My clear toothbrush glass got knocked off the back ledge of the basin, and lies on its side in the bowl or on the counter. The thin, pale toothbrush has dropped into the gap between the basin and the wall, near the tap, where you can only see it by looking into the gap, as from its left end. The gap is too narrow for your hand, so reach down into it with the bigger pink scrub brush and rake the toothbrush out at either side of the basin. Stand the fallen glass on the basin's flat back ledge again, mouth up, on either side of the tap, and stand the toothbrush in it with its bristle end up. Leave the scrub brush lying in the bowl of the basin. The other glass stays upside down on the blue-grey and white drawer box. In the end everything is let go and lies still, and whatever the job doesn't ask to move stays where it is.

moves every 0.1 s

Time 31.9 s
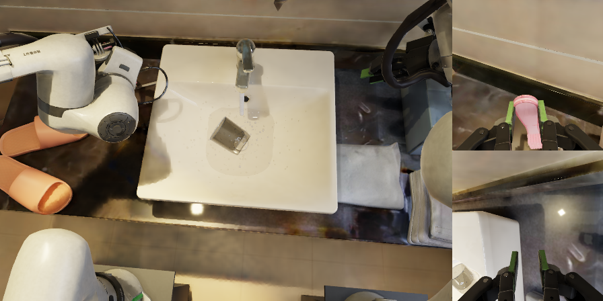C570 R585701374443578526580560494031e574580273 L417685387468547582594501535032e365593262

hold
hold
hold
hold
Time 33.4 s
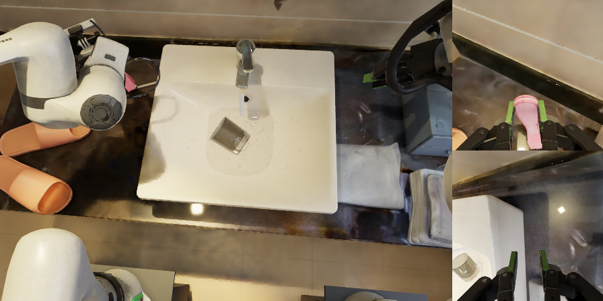C570 R584696366444579524581558496036e575574265 L413684383468559574590493544032e365591256

R473483460499495490505 L490493487488495492490
R465484460499493489510 L488491487488495491490
R462485461499491487510 L488491486488495491490
R463487462499491487508 L488492486488496490490
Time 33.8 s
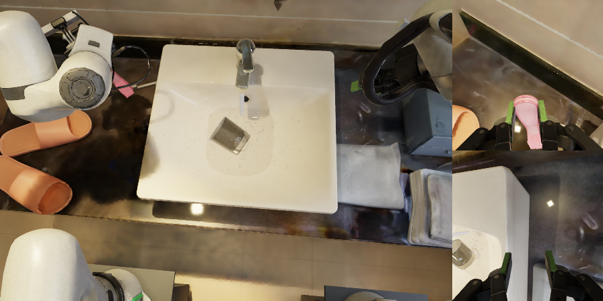C570 R575692358452586517588548502049e575569254 L409682379469571564584489553032e364590250

R461487463499490486511 L488492486487496490490
R460487463499490486511 L488492486487496489490e491507482
R462488465500490487508 L489492486487496490490
R461488465500490487511 L489492486487496490490
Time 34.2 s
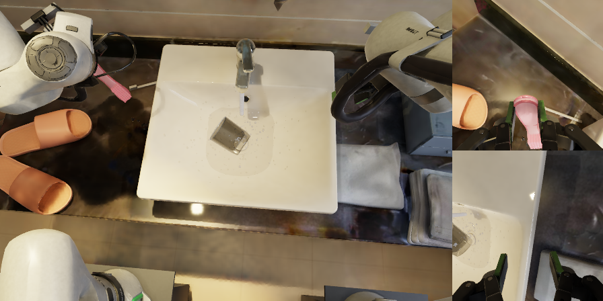C570 R563688350464593510593535511061e576565244 L405679375474582552578486561032e362591245

R461489465500490487511 L490492486487495490490
R463490466500490487509 L489493486487495491490
R462490466500490487511 L488493484486495491490
R462490466500490487510 L488494483486495491490
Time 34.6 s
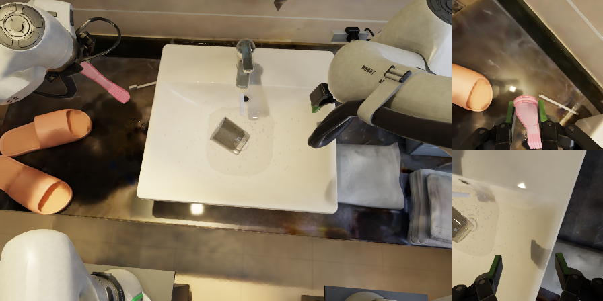C570 R553685344475597506595523520073e577564237 L403677372480589542571484568032e361592243

R464490467500490487508 L488494482486496491490
R463491467499489487509 L488494482485496491490
R462492466497489486509 L488494481485496490490
R465493468497489487508 L489494482485497490490
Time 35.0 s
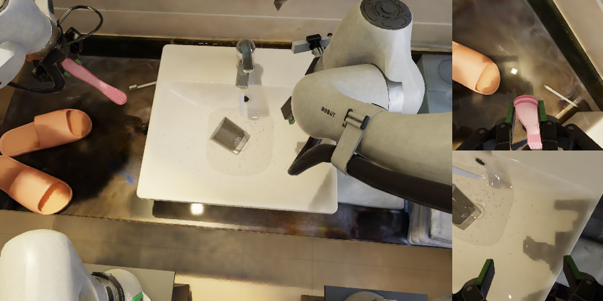C570 R539682335491600503594508532091e576564232 L399675368488595527562485577032e359594241

R463498478497488487500 L492496485489500494490
R461503488496487488500 L495499489493502497490
R461507495495488488500 L498501491495504499490
R458512500494487488500 L499502491495504500490
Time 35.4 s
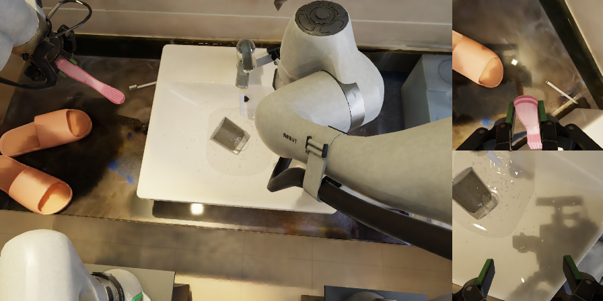C570 R527681331501600500590499544091e572564234 L398674367492597523559485580032e358595241

R456515503494486487500 L498502491495504501490e498502500
R456515505494486488500 L498502492496505501490
R455515505494485488500 L499501494497504501490
R455514506494485487500 L499500496498503500490
